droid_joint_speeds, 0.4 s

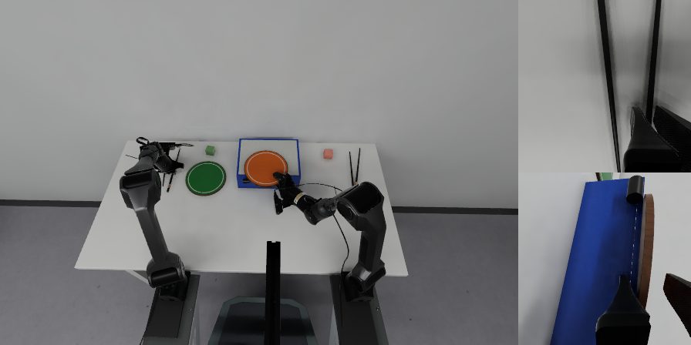R joints 34 111 -34 -1 -58 -91, 364 -43 105, 79 56 -26, 21 15 97, 40. L joints 18 126 -89 -8 44 22, 462 410 14, 24 -2 -97, -4 -100 1, 19. Camera -194 15 988, 55 1 -83, 1 -100 -1

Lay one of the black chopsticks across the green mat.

[-0.01, 0.00, 0.00, -0.01, 0.00, 0.00, 0.60, 0.00, -0.01, 0.00, 0.00, 0.00, 0.00, 0.82]
